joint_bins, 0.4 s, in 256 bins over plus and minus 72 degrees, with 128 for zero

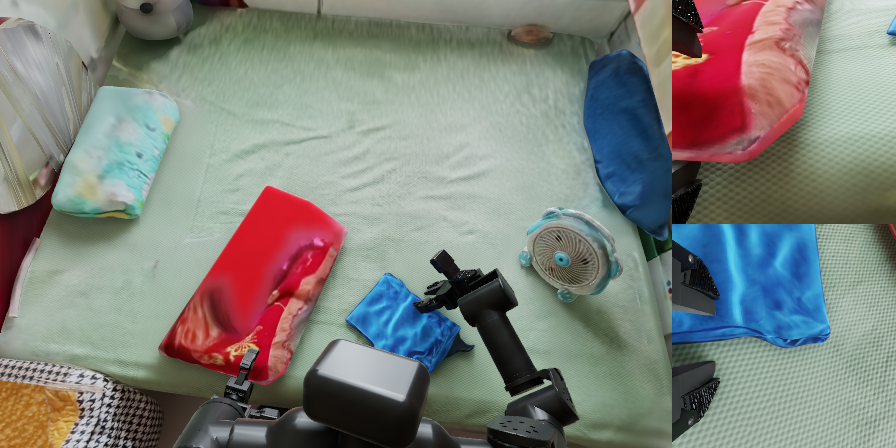R joints -24 -32 33 -83 0 51 54, 444 -199 28, 11 45 -89, 79 -59 -20, 43. L joints 52 23 0 -113 -75 0 -8, 213 272 21, 72 -13 -68, -67 12 -73, 82. Camera 27 52 1344, 44 2 -90, 9 -100 2

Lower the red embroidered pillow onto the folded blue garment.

127 128 128 128 128 128 128 129 128 128 128 128 128 128 128 255
